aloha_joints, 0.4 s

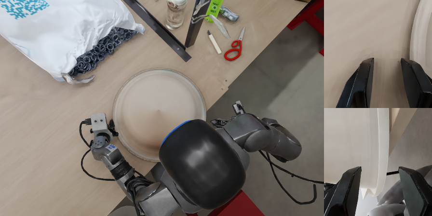R joints 34 -29 3 21 70 29 70, 40 -163 22, 72 65 -25, -19 -16 -97, 38. L joints -20 19 2 -4 19 52 -45, 303 149 11, 53 -35 -77, -53 -85 2, 29. Camera 101 42 923, 12 -10 -99, -63 -77 0
[-0.349, 0.338, 0.039, -0.064, 0.333, 0.915, -0.791, 0.35, 0.592, -0.498, 0.044, 0.370, 1.222, 0.501, 1.216, 0.47]

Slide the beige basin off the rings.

[-0.343, 0.332, 0.031, -0.081, 0.343, 0.930, -0.787, 0.37, 0.585, -0.487, 0.046, 0.364, 1.224, 0.503, 1.200, 0.48]
